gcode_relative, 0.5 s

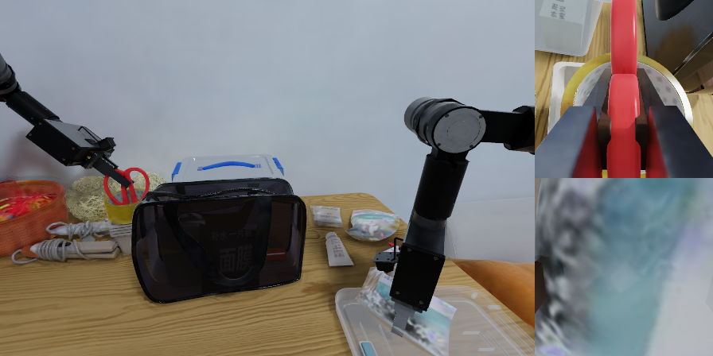R 417 -214 36, 0 0 -100, 84 -54 0, 65. L 623 317 162, -8 -75 -65, -94 -16 30, 6. Base. Camera 119 1 389, 92 1 -39, 2 -100 1

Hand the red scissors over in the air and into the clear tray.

T1 G91 G1 X-5.1 Y1.5 Z56.0 A-0.2 B0.2 C0.1 S24.3
T2 G91 G1 X-1.9 Y0.3 Z82.7 A2.6 B-8.0 C0.3 S0.0
M100 (base) 0.0 -0.1 0.1
